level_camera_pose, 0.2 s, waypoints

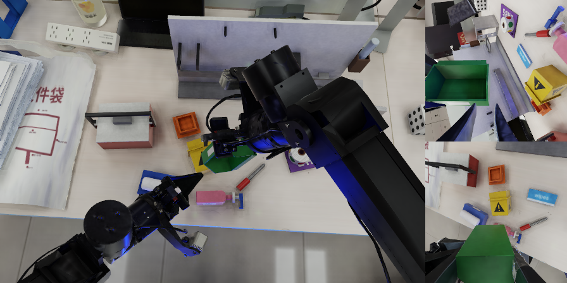R 38 533 178, -40 90 16, 91 36 22, 54. L -27 587 124, 71 33 62, -36 93 -9, 21. Camera 759, 1 95 31, 100 -1 0
R510633294460590516591536522054 L493647281571533562464593491021

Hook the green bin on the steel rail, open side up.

R510633294460590516591536522042 L496648283572534561464593490020
